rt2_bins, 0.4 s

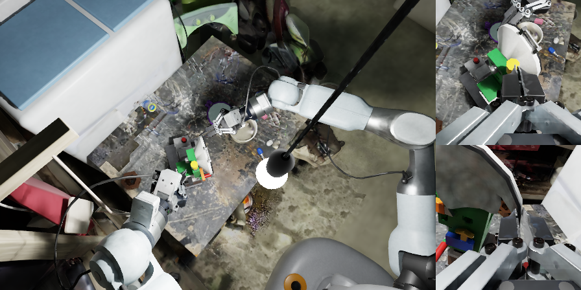R 699 -224 266, 55 78 -30, 83 -47 30, 5. L 650 -82 378, 13 -73 -67, -98 -17 0, 0. Camera 483 17 1099, 17 -28 -94, -85 -53 0

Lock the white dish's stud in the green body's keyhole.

0 129 127 120 149 152 129 255 128 128 128 128 128 128 255
